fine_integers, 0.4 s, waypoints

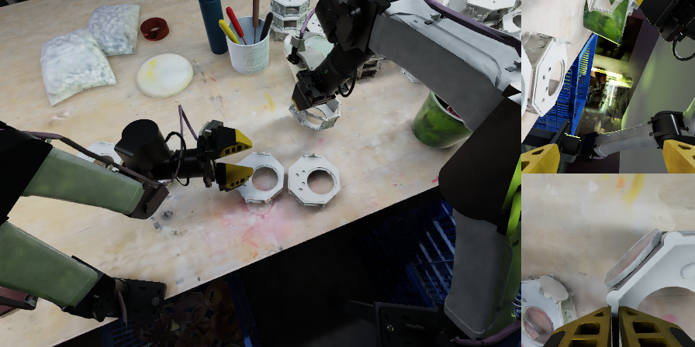R 428 -41 113, 5 41 -91, 59 -75 -31, 5. L 274 65 130, 20 -98 -6, 28 0 96, 71. Camera 56 2 554, 40 7 -91, 9 -99 -3
42795,-4084,11315,-26100,-8304,-2508,511,27367,6458,12970,15876,3909,-572,7140

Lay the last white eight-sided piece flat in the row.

41308,-2182,15093,-23791,-4495,-1582,28,27368,6457,12986,15869,3892,-558,7126
